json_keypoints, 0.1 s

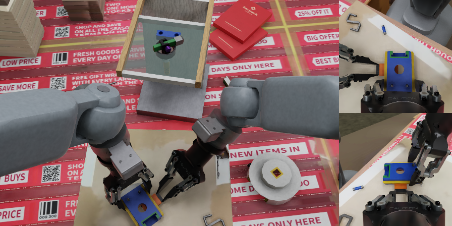R 400 12 10, -34 62 -71, 87 49 0, 21. L 396 71 12, -23 -14 -96, -49 87 -1, 64. Camera 126 24 840, 51 -6 -86, -11 -99 0
{"right": {"points": [441.4, -62.2, 95.1, 382.2, 1.6, 10.0, 418.0, 21.7, 10.0]}, "left": {"points": [423.3, 87.2, 127.3, 375.0, 107.2, 11.4, 416.4, 34.2, 11.9]}}

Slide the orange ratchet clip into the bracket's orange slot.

{"right": {"points": [436.7, -53.9, 95.3, 384.6, 13.7, 10.1, 406.2, 25.8, 10.0]}, "left": {"points": [421.9, 87.4, 122.4, 377.0, 100.5, 6.7, 410.8, 41.1, 7.1]}}
